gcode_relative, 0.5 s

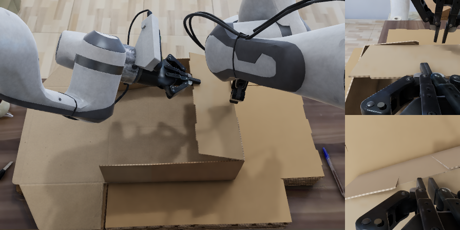R 505 -220 204, -1 0 -100, -97 25 0, 12. L 546 -119 211, 6 -91 -41, -100 -6 -3, 0. Camera -5 -22 899, 55 -4 -84, -1 -100 5

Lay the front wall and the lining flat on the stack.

T1 G91 G1 X-1.2 Y41.9 Z33.5 A0.1 B-0.1 C5.4 S0.0
T2 G91 G1 X29.9 Y40.6 Z13.8 A7.1 B0.1 C0.2 S43.9
